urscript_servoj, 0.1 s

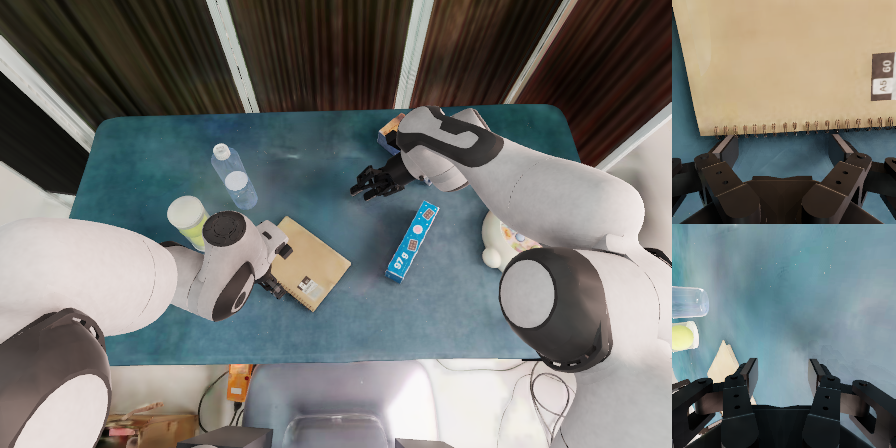R joints -15 53 25 -88 31 125 -76, 657 -45 52, -15 70 -70, 15 -69 -71, 45. L joints -1 17 -7 -150 11 168 -25, 421 184 12, 1 0 -100, -61 -79 -1, 80. Camera 199 -22 869, 41 4 -91, 7 -100 -2
servoj([-0.2582, 0.9236, 0.4348, -1.5307, 0.5389, 2.1839, -1.3191]) # right
rq_move(120) # right
servoj([-0.0093, 0.3041, -0.1179, -2.6172, 0.1994, 2.9255, -0.4354]) # left
rq_move(15) # left

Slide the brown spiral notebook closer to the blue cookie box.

servoj([0.0375, 0.3407, -0.1612, -2.5419, 0.2051, 2.8668, -0.3095]) # left
